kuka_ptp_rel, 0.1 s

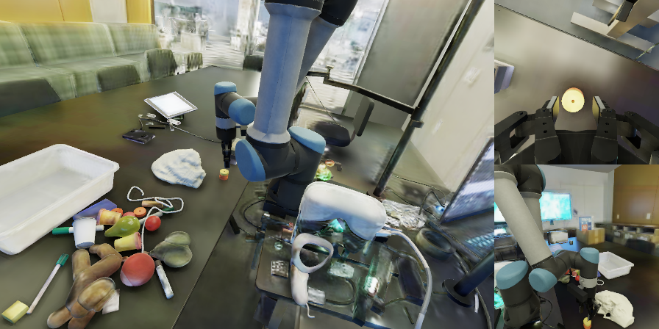R joints -226 -88 152 -151 -97 114, 265 -123 87, -12 -4 -99, -34 94 1, 42. Camera 39 666 592, 15 -84 -53, -95 -27 15

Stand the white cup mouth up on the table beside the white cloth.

PTP_REL {A1 2.84, A2 -4.31, A3 -2.19, A4 6.77, A5 0.25, A6 1.79}
GRIP(43.9)
